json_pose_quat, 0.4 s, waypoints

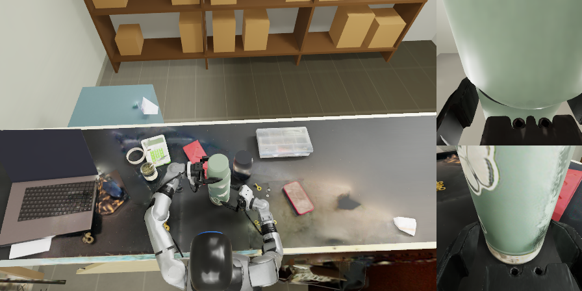R 352 -42 66, 45 88 -14, 89 -45 -1, 79. L 361 -16 283, 0 -100 2, 100 -1 -4, 84. Camera -128 -16 1148, 57 0 -82, -3 -100 -2
{"right": {"position": [0.352, -0.042, 0.066], "rotation": [0.345, -0.645, -0.394, -0.556], "gripper": 0.079}, "left": {"position": [0.361, -0.016, 0.283], "rotation": [0.495, 0.486, 0.502, -0.516], "gripper": 0.084}}

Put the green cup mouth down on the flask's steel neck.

{"right": {"position": [0.353, -0.042, 0.065], "rotation": [0.345, -0.647, -0.392, -0.556], "gripper": 0.076}, "left": {"position": [0.364, -0.014, 0.287], "rotation": [0.508, 0.486, 0.500, -0.506]}}
